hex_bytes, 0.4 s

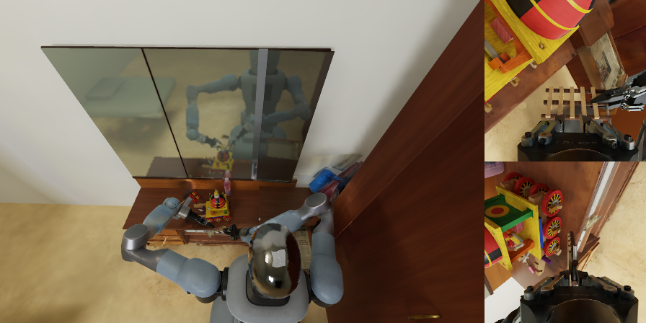R -117 1207 477, -67 65 36, 17 60 -78, 12. L -190 1208 504, 79 59 -19, 44 -75 -50, 23. Camera 1340, 0 75 66, 100 0 0

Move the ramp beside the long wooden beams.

7F88038017FB7F77FAFFF81680C8B0800800800C8D
